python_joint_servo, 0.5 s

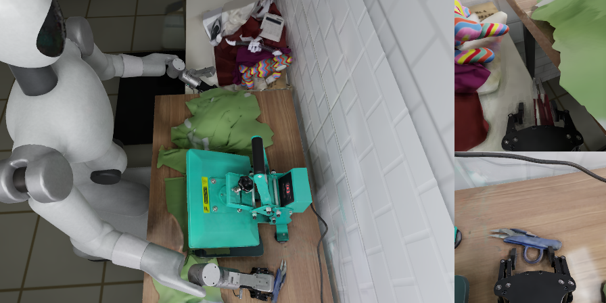R joints 8 16 19 -78 4 37 14, 540 -460 15, 78 -14 -61, -18 -98 0, 56. L joints 3 27 -5 -57 -11 -3 -37, 447 380 -93, 78 -31 -55, -36 -93 2, 49. Camera 401 -495 1054, 4 45 -89, 100 -9 0
right.servo_j([0.133, 0.274, 0.327, -1.356, 0.074, 0.647, 0.249])
right.gripper.move(0.056)
left.servo_j([0.048, 0.473, -0.084, -0.998, -0.197, -0.051, -0.646])
left.gripper.move(0.049)

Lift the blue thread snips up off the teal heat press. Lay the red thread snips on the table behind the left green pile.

right.servo_j([0.131, 0.274, 0.327, -1.353, 0.073, 0.639, 0.249])
right.gripper.move(0.022)
left.servo_j([0.050, 0.468, -0.083, -0.996, -0.193, -0.057, -0.640])
left.gripper.move(0.015)
